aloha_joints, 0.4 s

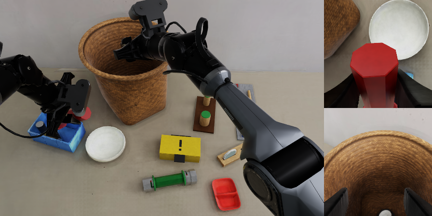R joints 34 126 -121 8 31 -2, 531 48 295, 71 50 -50, 53 -84 -9, 60. L joints -6 105 -83 -17 55 104, 413 202 155, 25 -28 -93, -95 11 -29, 34. Camera -15 -27 723, 63 1 -78, 2 -100 0
[-0.103, 1.836, -1.441, -0.301, 0.968, 1.815, 0.34, 0.598, 2.204, -2.118, 0.138, 0.538, -0.035, 0.60]

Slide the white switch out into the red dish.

[-0.428, 1.782, -1.345, 0.180, 1.024, 1.827, 0.00, 0.572, 1.936, -1.804, 0.396, 0.763, 0.338, 0.52]
